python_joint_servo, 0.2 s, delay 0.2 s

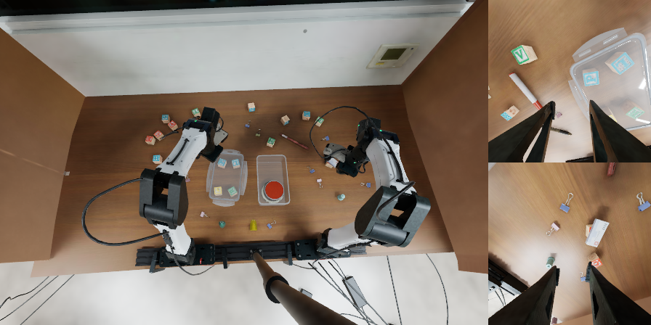R joints -20 95 72 -66 0 -75, 282 -346 127, 0 1 -100, 83 -56 0, 36. L joints -15 110 84 -59 -4 21, 370 158 104, 10 4 -99, -57 -82 -9, 44. Camera 15 41 918, 36 -2 -93, -5 -100 0
right.servo_j([-0.348, 1.664, 1.257, -1.154, -0.004, -1.313])
right.gripper.move(0.036)
left.servo_j([-0.267, 1.928, 1.474, -1.025, -0.076, 0.362])
left.gripper.move(0.044)

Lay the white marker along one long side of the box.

right.gripper.move(0.035)
left.servo_j([-0.113, 1.943, 1.524, -0.995, -0.024, 0.312])
